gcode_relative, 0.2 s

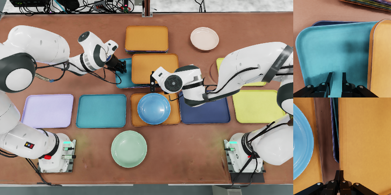R 356 -94 93, 44 1 -90, 90 1 44, 3. L 458 164 59, 1 -42 -91, 1 -91 42, 21. Camera -102 10 1043, 36 1 -93, 0 -100 -1

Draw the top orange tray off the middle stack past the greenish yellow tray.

T1 G91 G1 X0.0 Y0.0 Z0.0 A0.0 B0.0 C0.0 S0.1
T2 G91 G1 X-0.1 Y-0.1 Z-2.1 A0.0 B0.0 C0.0 S21.7
